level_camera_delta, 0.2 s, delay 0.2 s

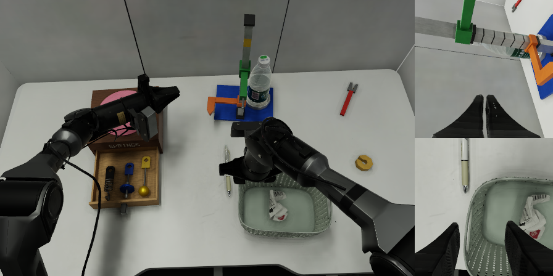R 72 731 301, -8 99 11, 100 7 7, 36. L -99 680 497, 84 18 51, -6 97 -24, 0. Camera 880, -3 88 48, 100 3 0

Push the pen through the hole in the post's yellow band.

R446508523503490503497 L500500500500500500500
